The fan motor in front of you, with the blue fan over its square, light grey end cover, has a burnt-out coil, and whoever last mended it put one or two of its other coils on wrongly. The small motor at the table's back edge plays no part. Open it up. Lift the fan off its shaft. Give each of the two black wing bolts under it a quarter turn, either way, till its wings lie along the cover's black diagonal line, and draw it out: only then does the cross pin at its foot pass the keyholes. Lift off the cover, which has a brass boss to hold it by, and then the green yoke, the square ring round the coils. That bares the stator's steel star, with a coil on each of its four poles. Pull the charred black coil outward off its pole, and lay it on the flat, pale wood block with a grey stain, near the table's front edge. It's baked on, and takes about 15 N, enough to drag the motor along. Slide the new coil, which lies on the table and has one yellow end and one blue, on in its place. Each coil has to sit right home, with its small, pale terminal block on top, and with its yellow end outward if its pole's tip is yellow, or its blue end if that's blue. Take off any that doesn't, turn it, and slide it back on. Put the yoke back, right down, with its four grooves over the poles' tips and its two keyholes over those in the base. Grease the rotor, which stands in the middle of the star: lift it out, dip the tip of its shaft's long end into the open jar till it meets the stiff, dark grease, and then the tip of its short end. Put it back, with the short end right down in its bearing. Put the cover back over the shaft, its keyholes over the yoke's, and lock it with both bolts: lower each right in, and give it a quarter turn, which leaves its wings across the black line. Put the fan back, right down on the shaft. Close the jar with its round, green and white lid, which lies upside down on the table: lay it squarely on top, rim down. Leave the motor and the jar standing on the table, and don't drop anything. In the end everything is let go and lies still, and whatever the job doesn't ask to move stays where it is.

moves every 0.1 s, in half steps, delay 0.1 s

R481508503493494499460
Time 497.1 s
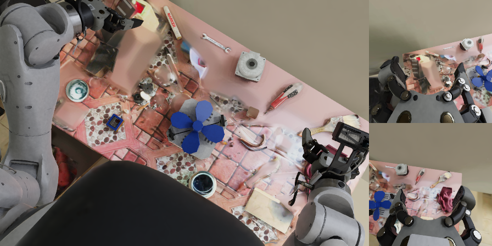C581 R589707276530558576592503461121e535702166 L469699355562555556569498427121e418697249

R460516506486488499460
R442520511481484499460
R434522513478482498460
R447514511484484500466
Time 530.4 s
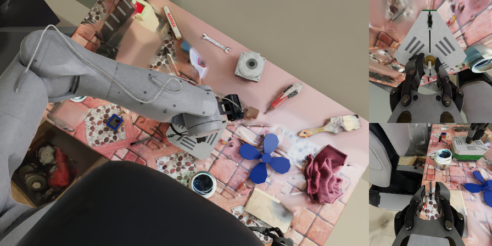C581 R544750217417534544547499588023e597652167 L512753286500600500528500404024e439662303

L500502500501500502477
L500502500501500502477
L499486498
L497468499
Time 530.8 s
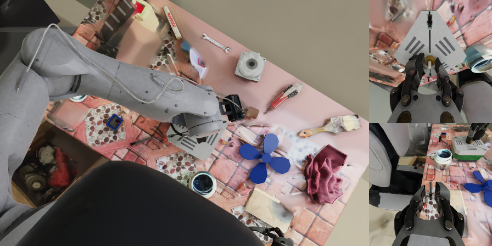C581 R544750217417534544547499588023e597652167 L512753286500600501528501404024e440661303

L500452500
L503444501
L503448501
L503452501
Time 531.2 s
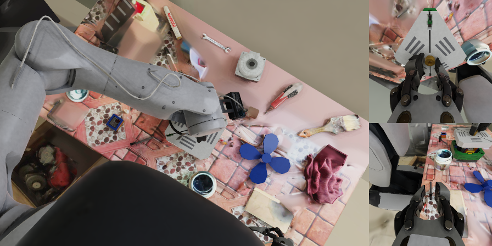C581 R544750217417534544547499588023e597652167 L512743286499600500528501404024e439657306

L503472501e502472512
L503488501e504480507
hold
hold
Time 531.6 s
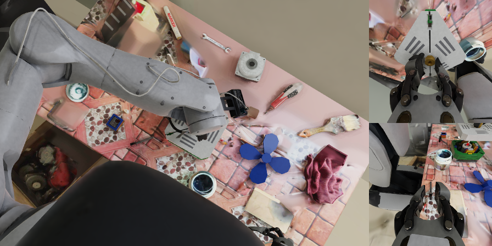C581 R544750217417534544547499588023e597652167 L512740286499600500528500404024e438653307

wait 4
L488496516
L475492530
L461488546
L455486552
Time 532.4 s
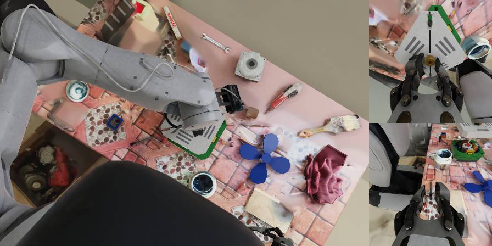C581 R544750217417534544547499588023e597652167 L507738291499600500527501404024e434651309

L456486554
L457490551e454468512
L455492552e455468509
L453494555
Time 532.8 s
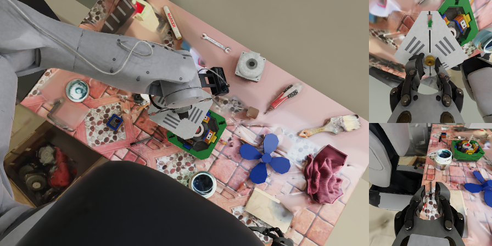C581 R544750217417534544547499588023e597652167 L498736302500600500527500404024e424647310

L454506553
L454514553
L456518549
L461532544
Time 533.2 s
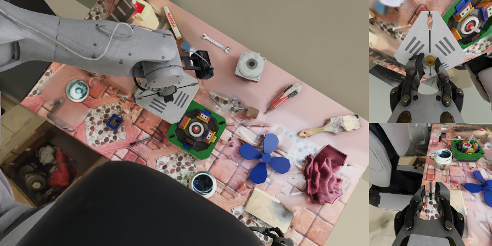C581 R544750217417534544547499588023e597652167 L489737312500600501527501404024e417645310

L464548538
L462552535
L464552534
L465556535
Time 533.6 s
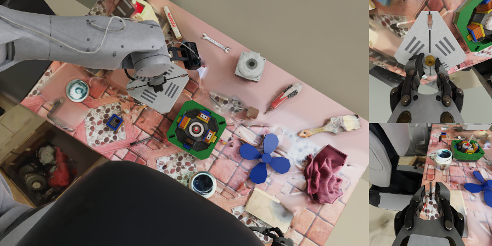C581 R544750217417534544547499588023e597652167 L483746320500600501527500404024e414647309

L465556535
L468562529
L476566522
L483550511
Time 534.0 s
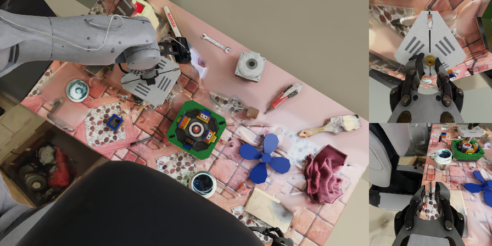C581 R544750217417534544547499588023e597652167 L477758326500600501528501404024e414650308

L490536503
L498530501
L499520498500500500516e502518492
L496510497500500500516e497512495
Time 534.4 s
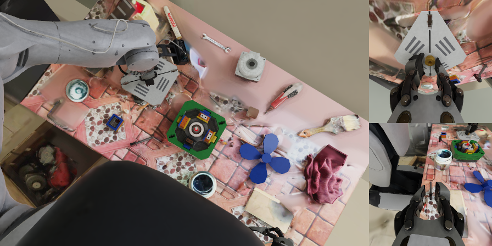C581 R544750217417534544547499588023e597652167 L476764327500600501528501404025e416653307

L499504498497500499513
L497504499
L497502499
hold
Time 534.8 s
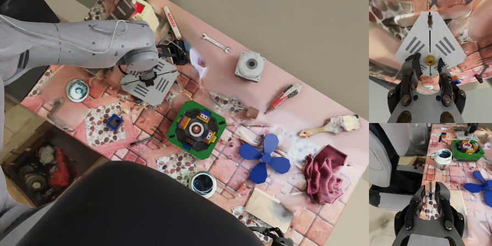C581 R544750217417534544547499588023e597652167 L476764327500600500527500404038e415654307

hold
L499482498
L499462498
L501452502
L501452502
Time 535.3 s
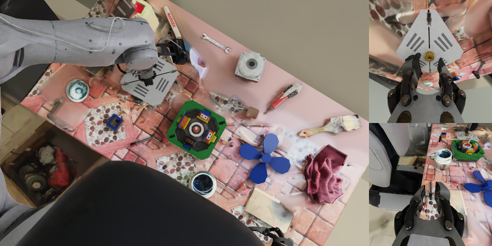C581 R544750217417534544547499588023e597652167 L476758327500600500527500404038e413652308

L501472502
L501490502
hold
hold
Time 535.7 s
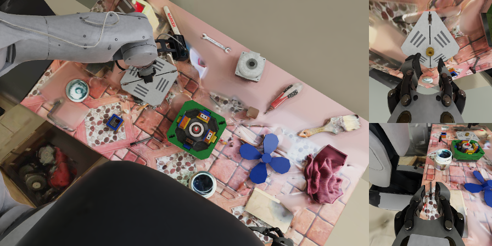C581 R544750217417534544547499588023e597652167 L476754327500600500527500404038e412650308

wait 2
L513500491500500500505
L528500480500500500505
L549500464
L557500455
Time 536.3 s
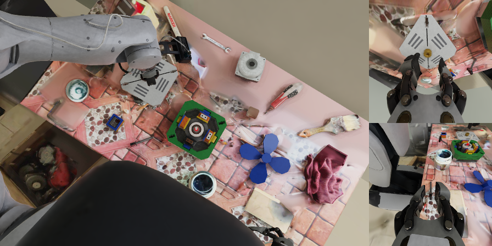C581 R544750217417534544547499588023e597652167 L481754324500600501528501404042e415650308

L553500460
L550502459
L556502456
L553502460e536526491
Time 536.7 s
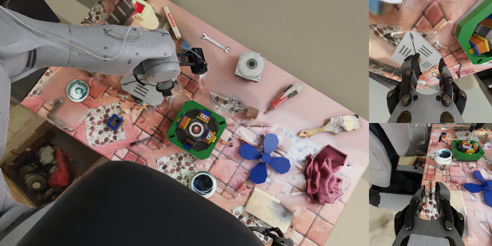C581 R544750217417534544547499588023e597652167 L492754315500600500528500404043e422653308

L545502466e531526490
L539504472
L536502474
L528502480
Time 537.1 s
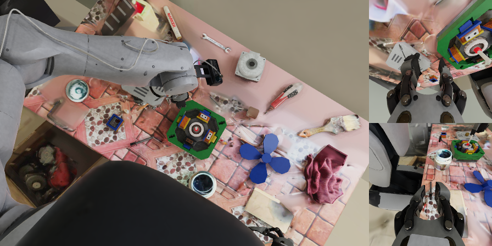C581 R544750217417534544547499588023e597652167 L500754309500600500527500404043e428657307

L522502486
L513502491
L511502492
L511502492
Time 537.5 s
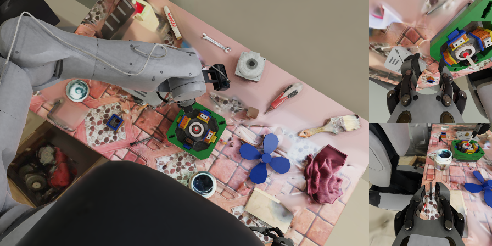C581 R544750217417534544547499588023e597652167 L504754306500600500527500404043e432658306

L513502491
L512502493
L512502493
L510502492
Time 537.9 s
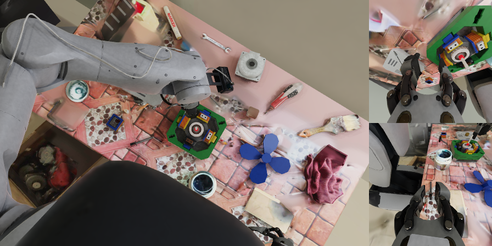C581 R544750217417534544547499588023e597652167 L506754305500600500527500404043e434658306

L504502495
hold
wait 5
L501512502
L502526504
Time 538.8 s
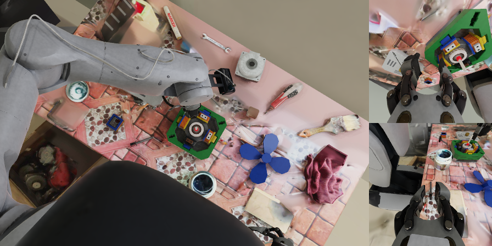C581 R544750217417534544547499588023e597652167 L507755304500600500528500404043e435659305

L501534502
L499536498
L499530498
L499526498
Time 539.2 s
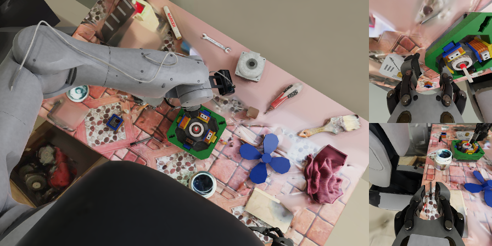C581 R544750217417534544547499588023e597652167 L507761304500600500528500404043e437661304

L499514498500500500460
L499506498500500500460
L500502500500500500471
L500500500500500500473
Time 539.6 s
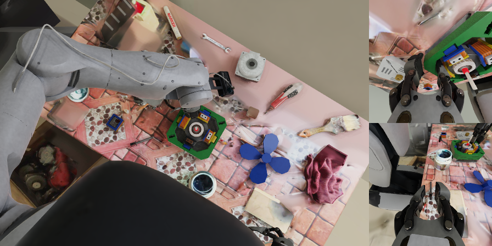C581 R544750217417534544547499588023e597652167 L507763304500600500528500404028e437662303

L500500500500500500473
L500502500500500500473
L500484500
L500466500
L502450499
L502442499
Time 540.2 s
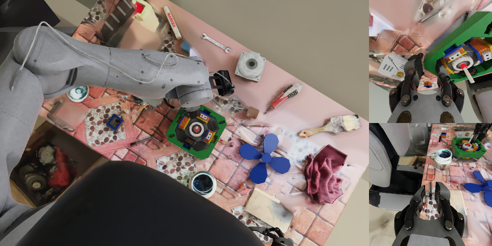C581 R544750217417534544547499588023e597652167 L507758304499600500528500404028e436660304

L503440501
L505440502
L505446502
L504452500
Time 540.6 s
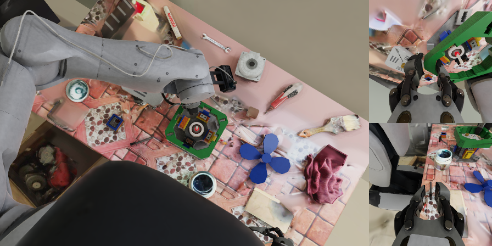C581 R544750217417534544547499588023e597652167 L507747304499600500528500404028e433656307

L503470501
L503488501
hold
hold
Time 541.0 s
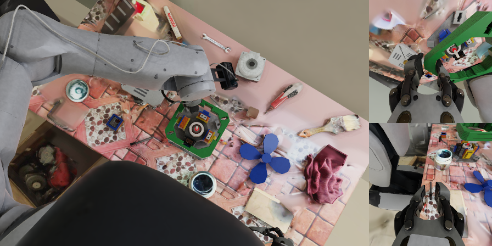C581 R544750217417534544547499588023e597652167 L507744304500600500528500404028e432653308

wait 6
L489496513
L476492527
L463488545
L457486551
L459486550
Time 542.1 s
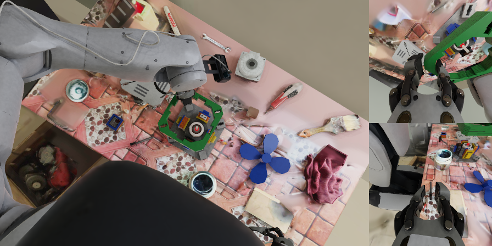C581 R544750217417534544547499588023e597652167 L500742312500600500528500404028e426651309

L457490551
L456492554
L455494552
L456500554
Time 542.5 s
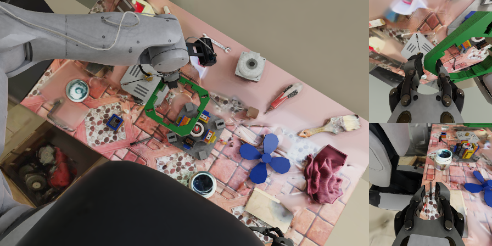C581 R544750217417534544547499588023e597652167 L491740322500600500527500404028e419648310

L455508555
L457510551
L459522545
L459538545
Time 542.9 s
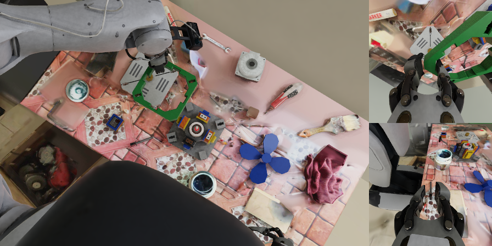C581 R544750217417534544547499588023e597652167 L484742331501600500527500404028e414647309

L458540539
L462540535
L471538530
L473534526
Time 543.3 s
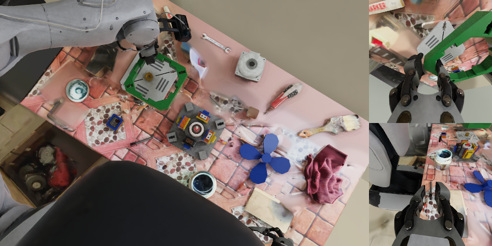C581 R544750217417534544547499588023e597652167 L477749339501600500528500404028e413649309

L478528519
L483522514
L489514508
L492512507
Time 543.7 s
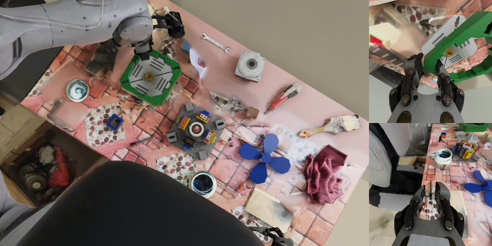C581 R544750217417534544547499588023e597652167 L474753342500600500528500404028e414650308

L490514508
L489514508
L489514508
L490514508
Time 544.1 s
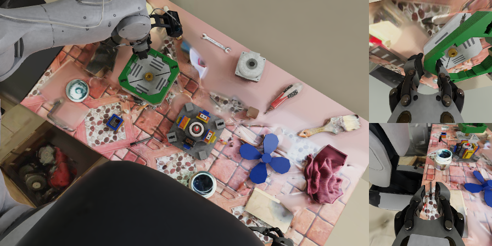C581 R544750217417534544547499588023e597652167 L472755344501600500528500404028e415651308

L490514508
L493510504
L496504500
hold
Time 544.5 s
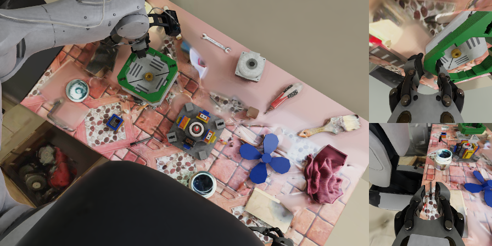C581 R544750217417534544547499588023e597652167 L471756345500600500528500404028e415652308

hold
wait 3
R492496511502494492524
R485494522506488481524
R479484537511484474515
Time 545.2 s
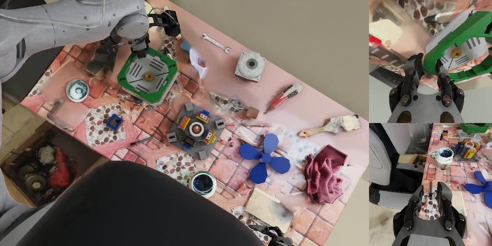C581 R542751219418540541543495590044e597650167 L471757345500600500528500404028e415652308

R476482540511482471500
R476478543511482471500
R476478543511482471500
R474478544513480470500
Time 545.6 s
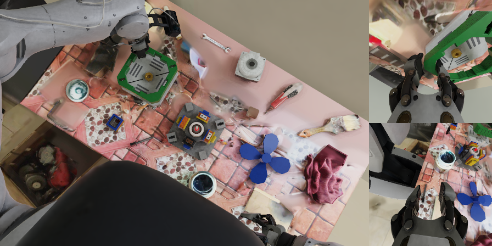C581 R537749226424555533527482594047e599645166 L471757345500600500528500404028e415652308

R474478544513480470500
R474480544511480471500
R471480543511480471500
R468482542511480471500e503500526
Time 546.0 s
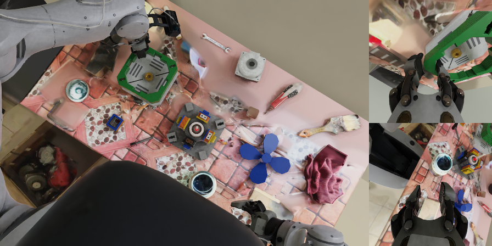C581 R533746233434570527509471595047e599643170 L471757345500600500528500404028e415652308

R468484542511478471500e502504533
R466488542511478471500
R465492540511478471500
R466492542511478471500
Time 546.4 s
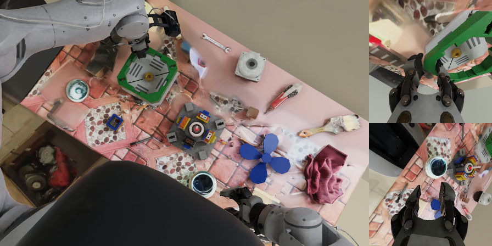C581 R528745241448582524487465593047e600643178 L471757345500600500528500404028e415652308

R466494542511478471500
R465494540511478471500
R465494540509478470500
R463498541509478470500
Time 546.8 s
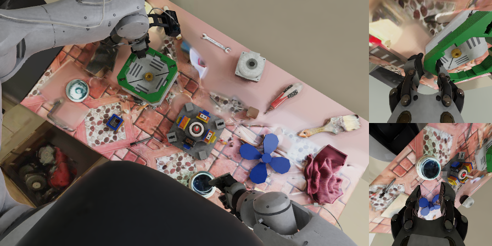C581 R524745249465591524466465587047e597644193 L471757345500600500528500404028e415652308

R461500542511478471500
R461504537510478472500 L500518500
R463508536510478472500 L500536500
R464510538510478472500 L499540498
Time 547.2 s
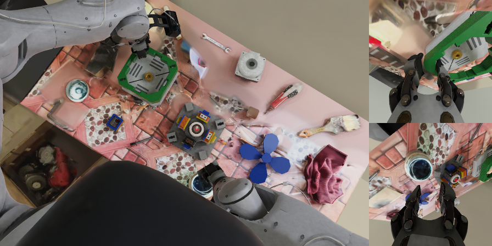C581 R519746257483595527446468578047e590647209 L471760345500600500528500404028e416653308

R465514535509478470500 L500532500
R464514538509478470500 L500516500499500498516
R463516536509478470500 L498506501501500497516
R463516536509478470500 L499500503502500499513
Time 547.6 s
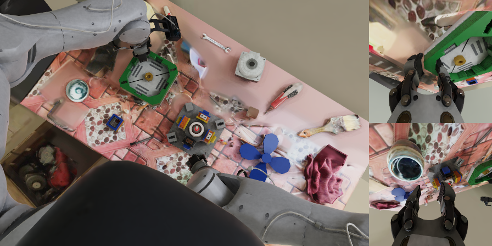C581 R514749265501595532430478568047e579650224 L471764345501600500527500404040e418655307

R464516534509478470500
R467516532508480473500e418496563 L502484499
R472516524506484478500e422486557 L500472500
R480508527507486480500 L502468504
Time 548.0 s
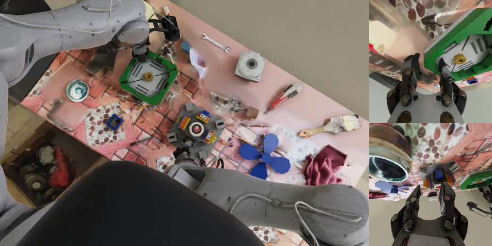C581 R508752270515591538418490557047e565652234 L471762344501600500527500404042e417655307

R488504516505492488500 L502480504
R489504508502494492500 L503484501
R491506505502494492500e461480524 L502482499
R490506508502494492500e457476526 L503480501
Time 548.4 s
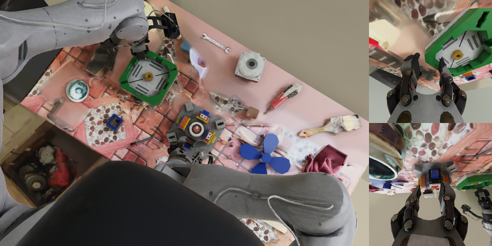C581 R507753273520589541416494553047e558651239 L471758344501600500527500404042e415652308

R493502513502492492500 L502482504
R492502511502494492500 L502484504
R493504508502496492500 L501484502
R491504505 L503488501
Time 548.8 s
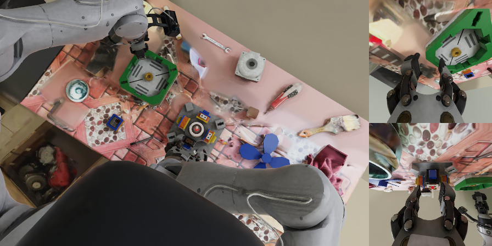C581 R506754275524587543413499550047e552649242 L471755345501600500527500404042e414651308

R494502501 L503492501
Re491494505 L503496501
Re493492504
hold
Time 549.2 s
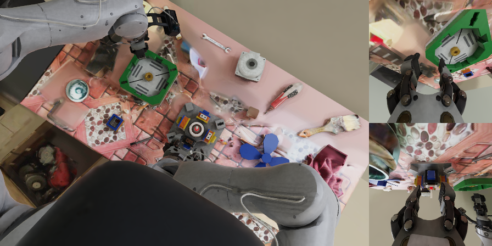C581 R505754275524587543413499549047e550649242 L471755344501600500527500404042e413651308

hold
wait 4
L509500491498512496491
L519500480496524493491
L526500472496530493494
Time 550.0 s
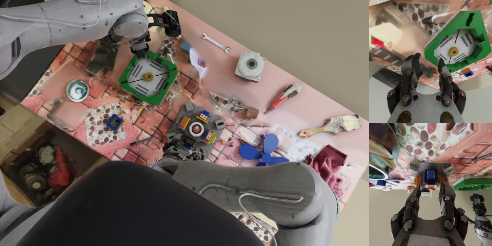C581 R505754275524587543413499549047e550649243 L473754343504600499519498402035e413650308

L527500467495534491500
L531500465495536491500
L530502468495536491500
L532502467494536489500
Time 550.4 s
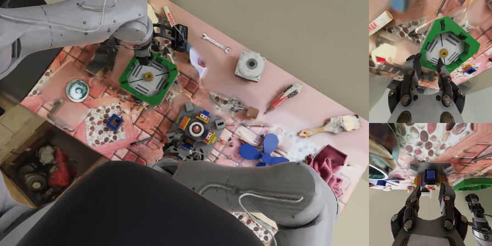C581 R505754275524587543413499549047e550649243 L479754336509599494493494400034e414650308

L529502466493536492500
L529500466493536492500
L532500467495536491500e512512498
L529502470497536490500e512512498
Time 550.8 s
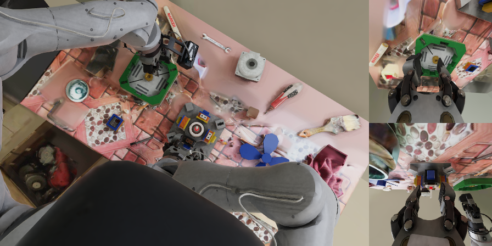C581 R505754275524587543413499549047e550649243 L485754329513598486466492406034e417651308

L531504465494534489500
L527504467493534492500
L526504468493536492500
L528506468495536491500
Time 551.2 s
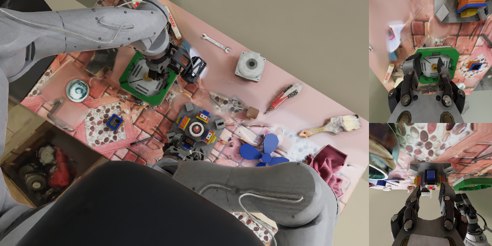C581 R505754275524587543413499549047e550649243 L492754322516596478442491419034e421652308

L528508468495534491500
L526510465493534492500e540490506
L526510465493536492500e545486507
L522510474498538492500
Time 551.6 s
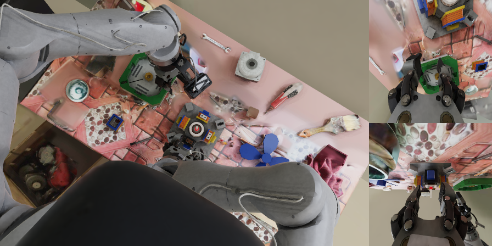C581 R505754275524587543413499549047e550649243 L498755315516594470422493438034e427653308

L525512475496534493500
L511510483496520497500
L511506487498516496500
L511508487498520496500e540478503
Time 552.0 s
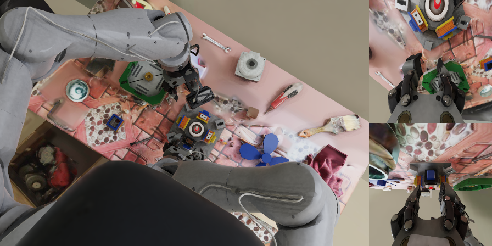C581 R505754275524587543413499549047e550649243 L502756310515592464412496453034e435651308

L515508485498520496500e549474503
L506506494502516499500
L504506498502512499500
L505504493499512498500
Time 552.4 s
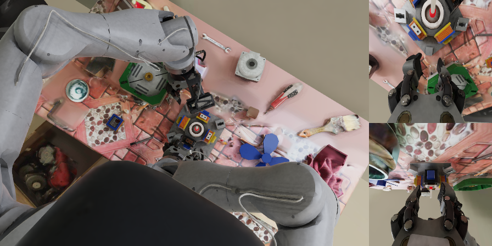C581 R505754275524587543413499549047e550649243 L505757307513591461407498464034e442649308

L509504491498512496500e532486496
L508506493499512498500e535484497
L501506497501510502500
hold
